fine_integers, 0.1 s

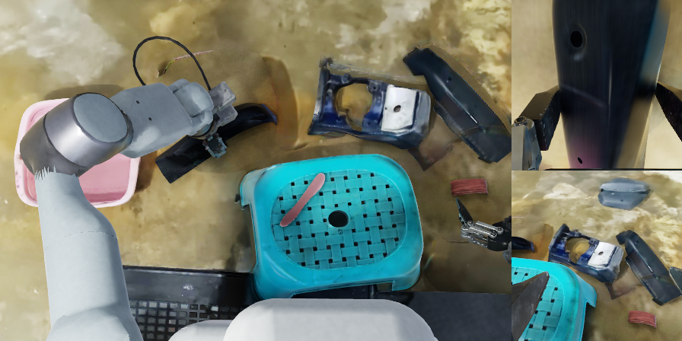R 306 -331 389, 79 21 -58, 28 -96 3, 101. L 484 164 24, 6 -8 -100, -80 -60 0, 73. Camera 107 52 1444, 21 0 -98, 2 -100 0
30599,-33100,38883,-26744,-4034,-13860,10140,48367,16364,2402,27700,-13877,1390,7294

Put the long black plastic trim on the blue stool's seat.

30599,-33099,38883,-26744,-4034,-13860,10140,48208,16251,3297,27685,-13868,1386,3191
